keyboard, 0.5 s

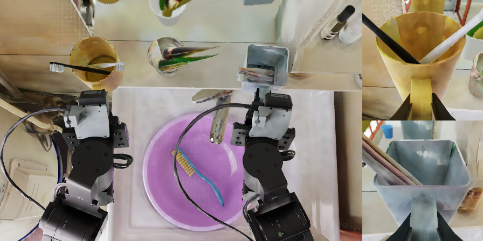R 142 738 170, 11 32 94, 99 -3 -11, 17. L -153 721 166, -8 36 93, 100 2 8, 15. Camera 1139, -1 99 17, 100 1 0

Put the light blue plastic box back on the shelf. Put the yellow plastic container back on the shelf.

R> f27 w21 x17 L> f20 w17 i1 q1 x15
